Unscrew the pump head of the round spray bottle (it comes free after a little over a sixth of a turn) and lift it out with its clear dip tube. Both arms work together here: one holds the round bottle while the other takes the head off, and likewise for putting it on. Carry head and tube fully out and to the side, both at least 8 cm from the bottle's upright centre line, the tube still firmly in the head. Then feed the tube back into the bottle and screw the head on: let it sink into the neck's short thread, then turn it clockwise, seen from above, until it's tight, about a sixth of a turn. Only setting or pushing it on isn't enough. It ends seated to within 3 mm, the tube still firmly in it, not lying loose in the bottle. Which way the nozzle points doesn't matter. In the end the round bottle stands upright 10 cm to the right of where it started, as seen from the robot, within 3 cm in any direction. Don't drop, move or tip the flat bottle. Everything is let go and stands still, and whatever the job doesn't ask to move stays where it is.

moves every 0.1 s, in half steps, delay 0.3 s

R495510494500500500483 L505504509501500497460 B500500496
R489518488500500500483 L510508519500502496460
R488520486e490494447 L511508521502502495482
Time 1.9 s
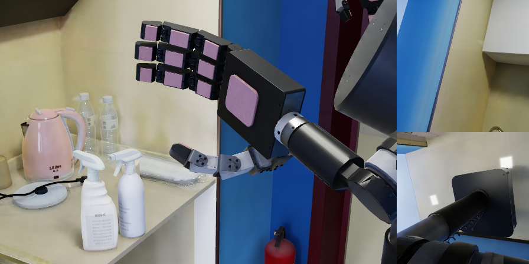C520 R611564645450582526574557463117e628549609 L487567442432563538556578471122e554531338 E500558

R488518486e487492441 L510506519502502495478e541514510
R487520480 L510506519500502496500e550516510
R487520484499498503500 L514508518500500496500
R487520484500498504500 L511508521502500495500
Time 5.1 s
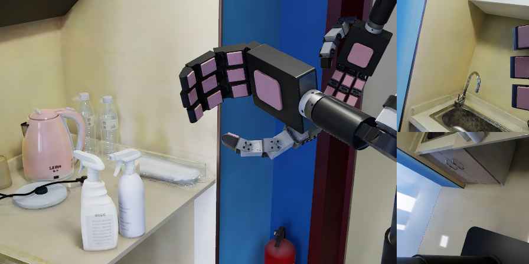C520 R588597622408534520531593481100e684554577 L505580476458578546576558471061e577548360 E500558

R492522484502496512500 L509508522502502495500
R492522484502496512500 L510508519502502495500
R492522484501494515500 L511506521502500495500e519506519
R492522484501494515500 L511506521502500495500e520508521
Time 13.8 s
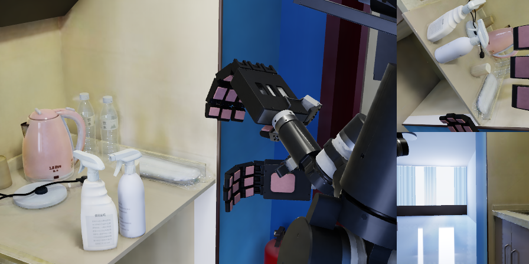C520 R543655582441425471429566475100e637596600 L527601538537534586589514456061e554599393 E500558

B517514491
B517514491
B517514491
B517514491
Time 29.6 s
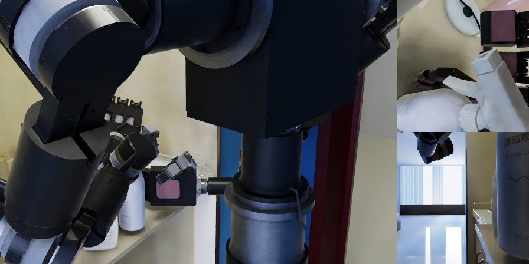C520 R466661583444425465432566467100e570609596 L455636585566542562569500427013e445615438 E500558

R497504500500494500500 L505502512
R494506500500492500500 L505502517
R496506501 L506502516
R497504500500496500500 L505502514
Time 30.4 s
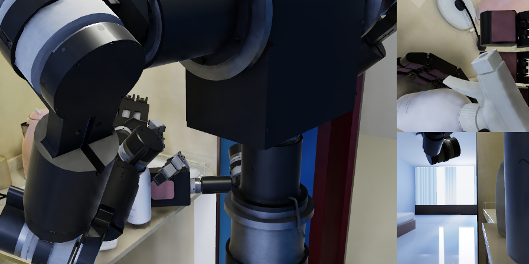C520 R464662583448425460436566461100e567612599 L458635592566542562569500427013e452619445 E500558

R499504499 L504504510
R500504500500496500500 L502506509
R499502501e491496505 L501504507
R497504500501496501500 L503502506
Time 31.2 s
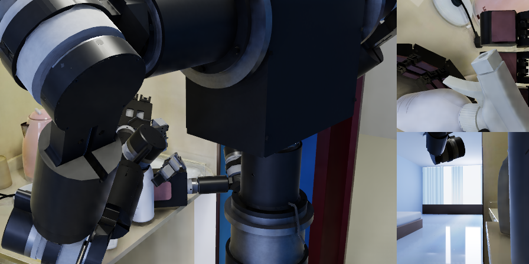C520 R463663583450425457437566458100e566613601 L460636596566542562569500427013e454620449 E500558

L501504504
L500506503
L501504501
R499500499500496500500 L503504503
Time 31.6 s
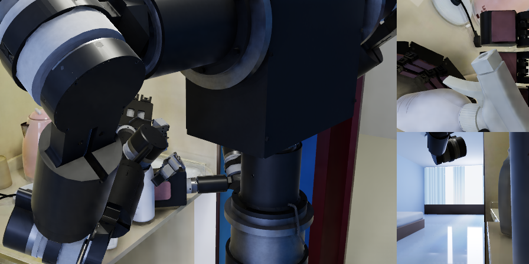C520 R463663583450425457438566457100e565613602 L460637597566542562569500427013e454621450 E500558

L501504504
R499502501 L500504503
L500504503
L501506504e497506503
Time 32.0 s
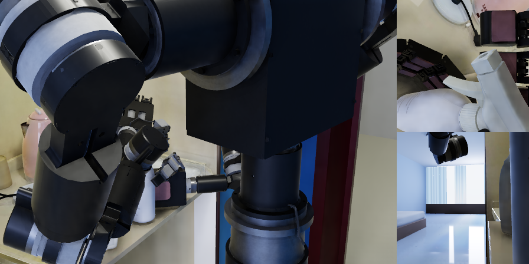C520 R463663583450425456439566457100e565614602 L460637598566542562569500427013e454621451 E500558

L503504503e496504504
R499500499500498500500 L501504501
L500504503
hold
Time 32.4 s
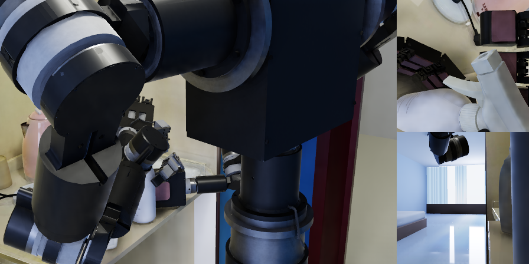C520 R463663583451425456439566457100e565614602 L461638599566542562569500427013e453621452 E500558

hold
hold
hold
hold
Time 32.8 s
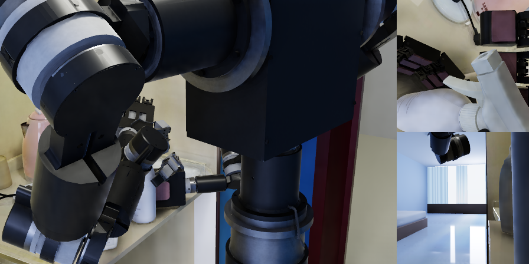C520 R463663583451425455439566456100e565614602 L461638599566542562569500427013e453621452 E500558

hold
R500502500500500500460 L501502499
R500502500500500500460 L501504499
R500500500500500500460 L500504500
R500500500500500500460 L501504501
R500502500500500500496 L501504501
R500502500500500500492
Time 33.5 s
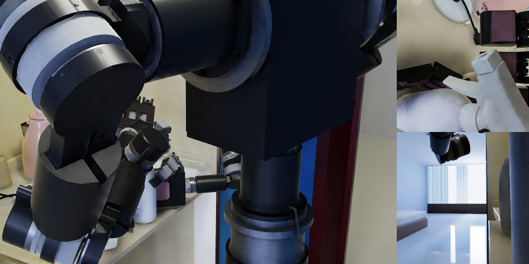C520 R463663583451425455439566456040e565614602 L461639599566542562569500427013e453621452 E500558

hold
hold
hold
hold
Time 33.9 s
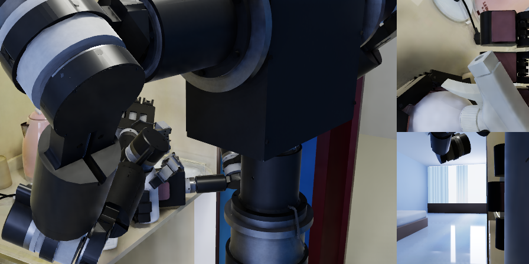C520 R463663583451425455439566456012e565614602 L461639599566542562569500427013e452621452 E500558

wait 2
R499500501500502500500
R497500500500506500500 L500502500500498500500
R494500500500512500500 L500502500500496500500
R492498500500516500500 L500498500499494501500e514482501
R489498500500526500500 L500498500497492500500
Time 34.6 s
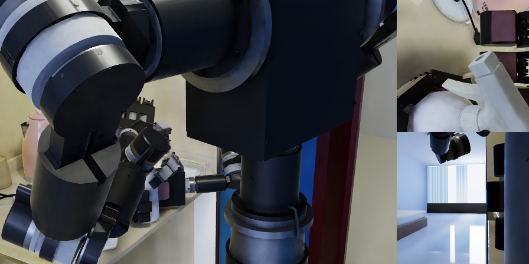C520 R463663583451425456438566457012e565614602 L461639599566542562569500428013e453620452 E500558

R487498501500534500500 L500500500499490499500
R486496502497536500500 L500500500500488500500
R486498502497536500500 L500500500499488501500
R484498504497536500500e572536469 L500502500499488501500e548500502
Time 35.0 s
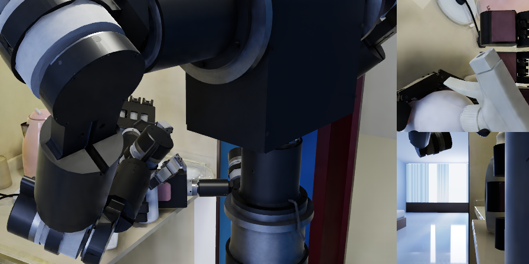C520 R460663583444425464432566469012e567613596 L461639599563543565572499431013e456617453 E500558

R486498505499538499500e565534464 L500502500499486499500e544502503
R494502505497536500500 L503506500499486499500
R485500514496538501500 L503504500500488500500
R486502508497536500500 L500504500500488500500
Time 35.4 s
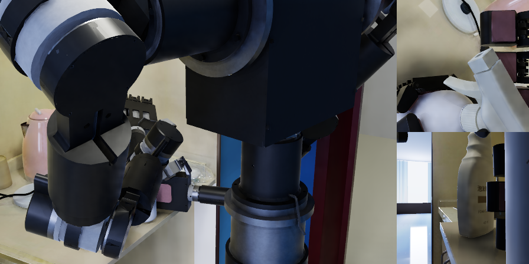C520 R456663584436425481426566489012e572613587 L460639599556544570578499438013e463614454 E500558

R483500505497536500500 L500504500500488500500
R488504508499538501500e493528454 L503506500499488501500
R488504511499538501500e489530456 L503506500497488500500
R490504507497532500500e484530465 L504506499500488497500
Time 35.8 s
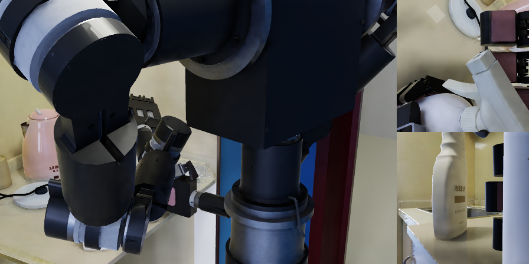C520 R454663587434425501426566511012e566612575 L461638600550545574583500444013e471614455 E500558

R491506508497530500500e484528474 L504504499501490499500e548530504
R497506508499518501500 L504500499
R497502497e503514500 L501498499
Re517514503 L501492499
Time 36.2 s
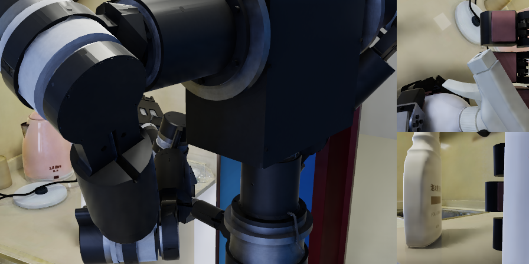C520 R452663589436425519431566530012e563616566 L461638600543546578587500451013e483619456 E500558

R504508504 L504494499
L503494500e500500500
L503496500e496500501
Re510504502 L503496500
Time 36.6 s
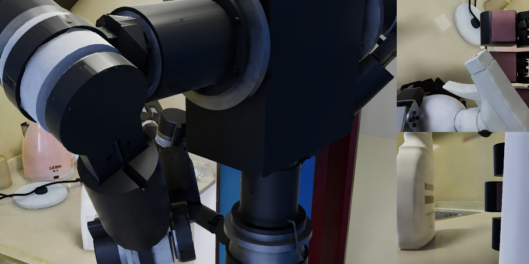C520 R451663589438425522432566533012e561618565 L461635600543545578588500452013e488620456 E500558

Re508504500 L501498499
L503498500
L503500500
L504500499
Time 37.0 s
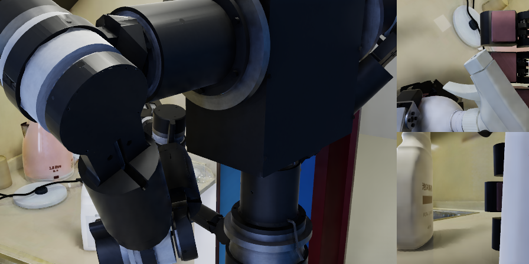C520 R451663590438425522432566533012e561617564 L461633600543545578588500452013e488620457 E500558

L504500499
L503500500
L503502500
L504502499
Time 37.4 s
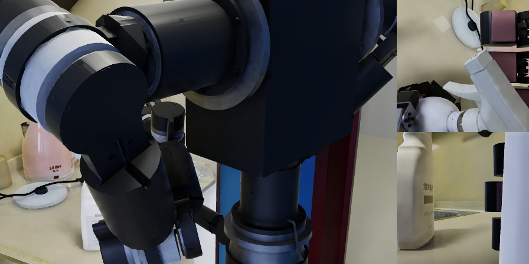C520 R451663590438425522432566533012e561617564 L461632600542545578588500452013e490619457 E500558

L504502499
L503502500
L503502500
L503502500
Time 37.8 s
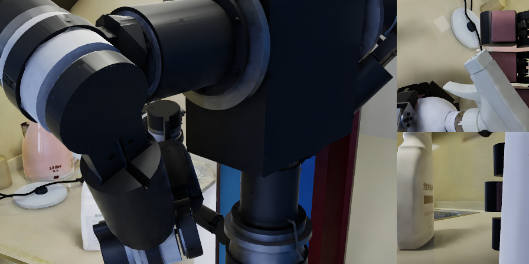C520 R451663590438425522432566533012e561617564 L461631600542545579588500452013e490619457 E500558

Re501500510 L504502499
Re501500510 L504502499
L503502500
L503504500
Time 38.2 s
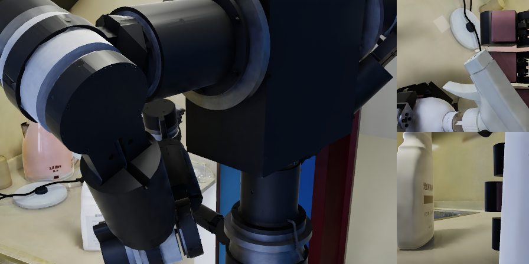C520 R451663589438425522432566533012e561617564 L461630600542545579588500452013e490619457 E500558

L504506499
L504508499
L504508499
L504508499
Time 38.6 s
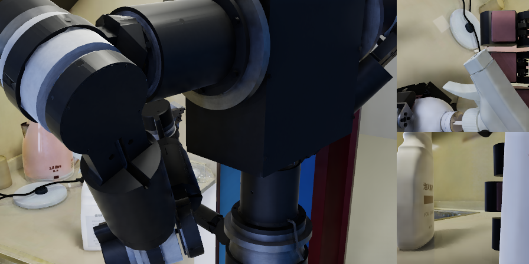C520 R451663590438425522432566533012e560617564 L460629600542545579588500452013e490619457 E500558

L503506500
hold
hold
hold
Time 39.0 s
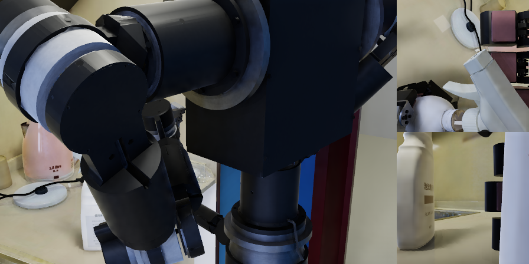C520 R451663589438425522432566533012e560617564 L461629600542545579588500453013e490619456 E500558

Re520512495 L500490500
Re520512495 L499476499
R499498496e513508505 L500474497497500497500
Re511506506 L501476499e415532503
R500502506e520512498 L503472500e415526508
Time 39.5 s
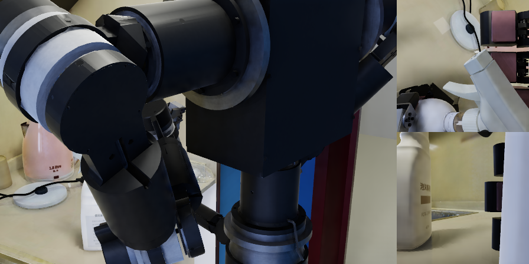C520 R451663590438425522433566533012e561618564 L461628600541546579588501453013e489619457 E500558

R499498493e513508505 L500470500
R504504504 L500474500499500501500
L500474500e441502519
L501474501497502500500e433500524
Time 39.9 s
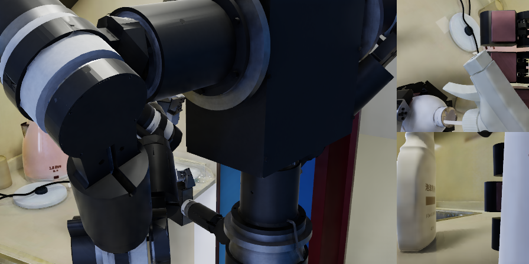C520 R451663589438425521432566533012e562618564 L461622599542546578588499453013e477623458 E500558

L498472504
L500472503497500500500
L501474501e452488528
L504474504499500501500e442484532
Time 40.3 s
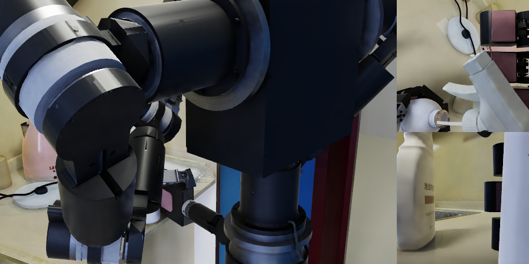C520 R451663589438425522432566533012e562618564 L461616600542548577588498453013e466623462 E500558

L500472506497500506500
L503472506496502501500
L503472506e456476532
L503472506497500500500e451472535
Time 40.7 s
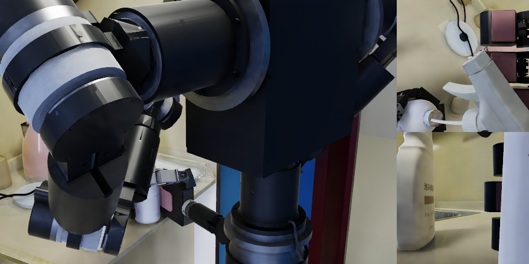C520 R451663589438425522432566533012e562619564 L461611600542550576588497453013e458621467 E500558

L500472506
L503472506499500501500
L503476506e463468534
L504474507497500500500e450460538
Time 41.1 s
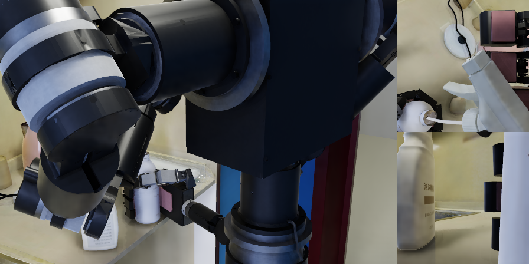C520 R451663589438425522432566533012e562619564 L461606601542552574588496453013e451617473 E500558

L500470508
L504472507499500501500
L505476506497500500500e469460531
L503474506e455454534
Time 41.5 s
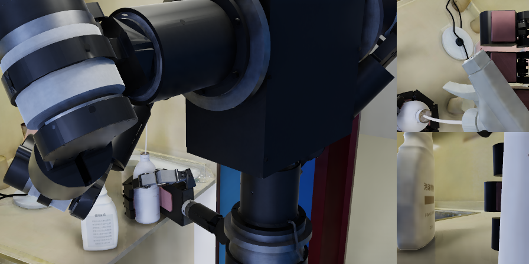C520 R451663589438425522432566533012e562619564 L462599602542554573588496453013e444610480 E500558

L497470506498500504500
L498474504
L501474504e468458524
L500478503e459452527
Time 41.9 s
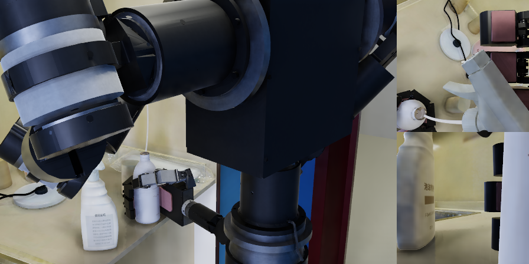C520 R451663589438425522432566533012e562619564 L463593603542555572588495453013e439602486 E500558

L494474503
L499488501
Le493490504
Le491492502
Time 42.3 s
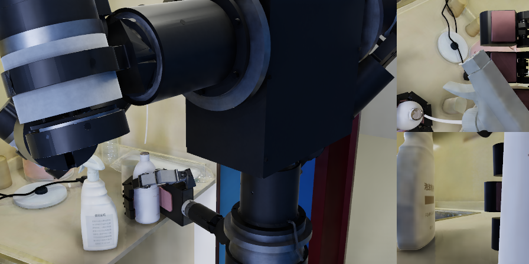C520 R451663589438425522432566533012e562619564 L463588604542556572588495453013e435596491 E500558

hold
hold
hold
Re511508498 L474504519499502501500e476484503
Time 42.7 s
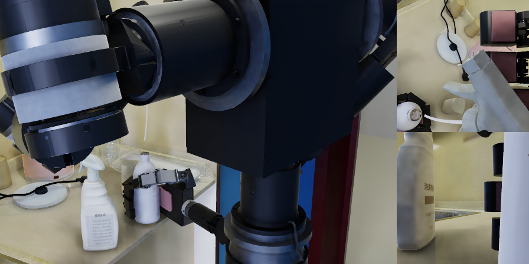C520 R451663589438425522432566533012e562619564 L463587604541556572588495453013e432593492 E500558

Re511508498 L410502556e429452506
L355486576e402426503
L372476556e424436500
L443486520e467472500
L491498502
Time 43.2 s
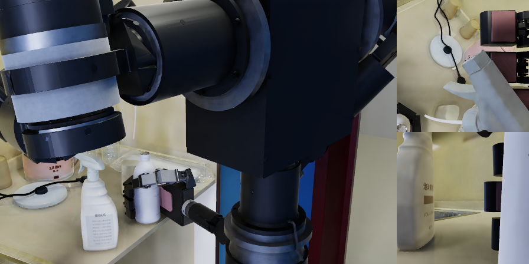C520 R451663589438425522432566533012e563619563 L450587612543556571587495452013e425588492 E500558

hold
hold
hold
Re510508499 L514506492499500499500e504504502
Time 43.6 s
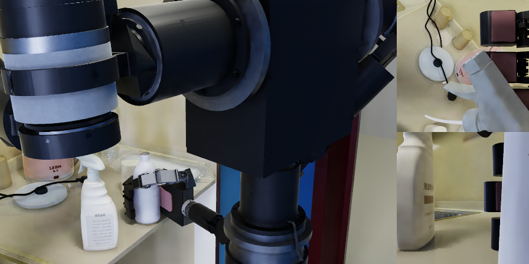C520 R451663589438425522432566533012e563619563 L438584617542556571588495452013e416581492 E500558

Re510508499 L551516475e518508505
L588524457497500497500e531512510
L601526445494500497500e538514511
L591522446e534512510
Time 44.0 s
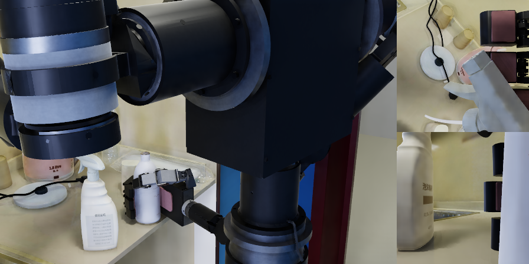C520 R451663589438425522432566533012e563619563 L441585615542556571588495453013e417581493 E500558

L561514463e521508505
L522506485e507504502
hold
hold
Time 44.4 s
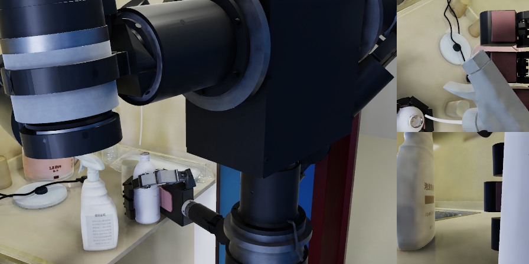C520 R451663589438425522432566533012e563619562 L460590605543558570588492453013e424583495 E500558

hold
hold
Re511508500 L503504500499500499500
Re511508500 L504508502
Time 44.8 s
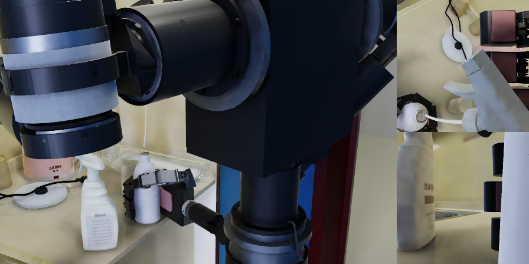C520 R451663589438425522432566533012e563620562 L462590604543558570588492453013e424584495 E500558

Re508506503 L503510500
Re508506506 L500514500e517532489
Re508506506 L500516500e522540485
Re510506505 L501520499
Re508506503 L501518499
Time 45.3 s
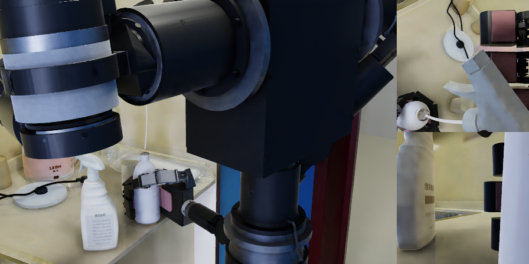C520 R451663589438425522432566533012e564620562 L462592604543558569588492453013e425585495 E500558

Re508506506 L499520499
Re508504506 L496524498e515534484
Re508506506 L497526497e519540480
Re508506506 L499530496
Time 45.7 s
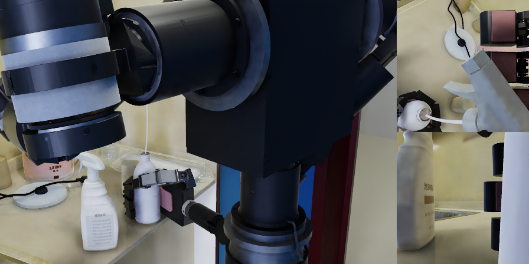C520 R451663589438425522432566533012e564620562 L462595603543558569588491453013e428591492 E500558

Re508506506 L496528498
Re508506506 L497528497
Re508506506 L497528497e519534480
Re508506506 L499528499e524538478
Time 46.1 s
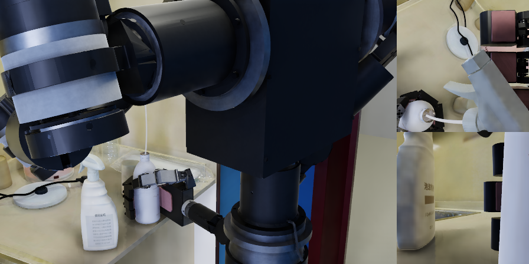C520 R451663589438425522432566533012e564620562 L462601603543558569588491453013e430597489 E500558

Re508506506 L500532497
Re508506506 L497528497
Re508506506 L497528497
Re508506506 L499528499e522530480
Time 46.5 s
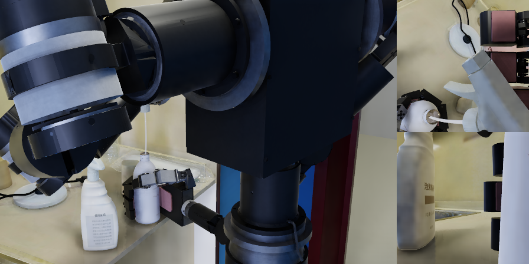C520 R451663589438425522432566533012e564620562 L461607603543558569588491453013e433602485 E500558

Re508506506 L499528499e528534477
Re508506506 L500532497
Re508506506 L497530497
Re508506506 L497528497
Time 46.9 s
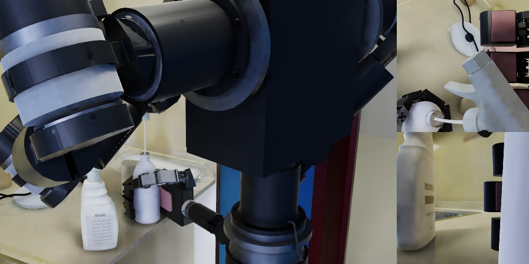C520 R451663589438425522432566533012e564620562 L461612602543558569588492453013e435606482 E500558

Re508506506 L499526499e523524481
Re508506506 L500516500e526522484
Re508506506 L500518497
Re508506506 L500520497
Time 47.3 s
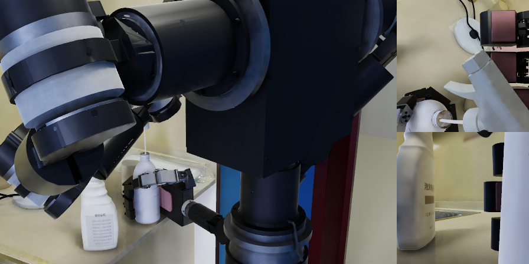C520 R451663589438425522432566533012e564620562 L461618602543558569588491453013e437610478 E500558

Re508506506 L499518499
Re508506506 L500516500e519514488
Re508506506 L500516500e525516485
Re508506506 L500518497
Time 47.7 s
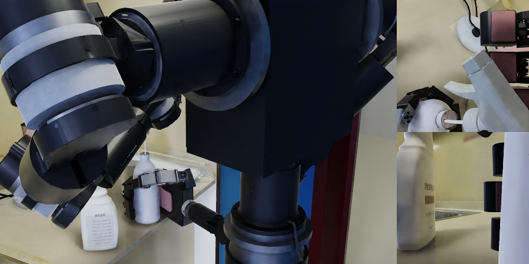C520 R451663589438425522432566533012e564620562 L461622602543558569588491453013e440613476 E500558

Re508506506 L500514497
Re508506506 L500512500
Re508506506 L500510500
Re508506506 L500510500e516510491
